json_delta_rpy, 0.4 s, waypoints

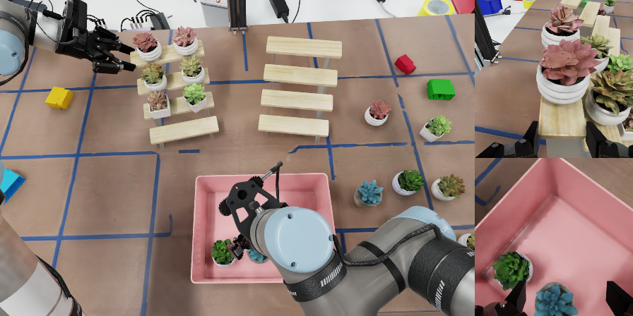R 298 -24 127, 23 18 -96, 62 -79 1, 84. L 744 283 177, 13 -76 -64, -98 -17 0, 51. Camera 165 -18 802, 41 3 -91, -1 -100 -4

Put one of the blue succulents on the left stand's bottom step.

{"right": {"position": {"x": -30.7, "y": -13.5, "z": -11.1}, "rotation": {"roll": -0.2, "pitch": 1.1, "yaw": 2.1}}, "left": {"position": {"x": -0.1, "y": 0.0, "z": 0.0}, "grip": 0.13}}
